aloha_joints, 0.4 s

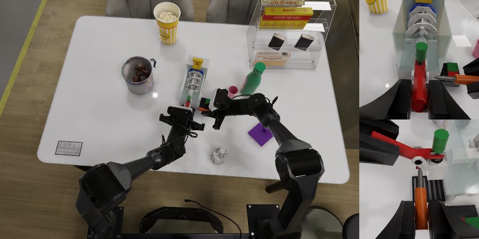R joints 11 116 -81 61 48 -100, 412 -49 112, 17 74 -65, 98 -22 0, 11. L joints -50 109 -61 -72 -30 47, 392 31 136, 86 -16 -48, -19 -98 0, 13. Camera 13 40 978, 38 1 -92, 6 -100 1
[-0.867, 1.895, -1.059, -1.263, -0.524, 0.829, 0.15, 0.194, 2.033, -1.414, 1.071, 0.835, -1.742, 0.13]

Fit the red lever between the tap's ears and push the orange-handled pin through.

[-0.867, 1.894, -1.064, -1.268, -0.528, 0.828, 0.00, 0.206, 2.050, -1.451, 1.055, 0.849, -1.722, 0.00]
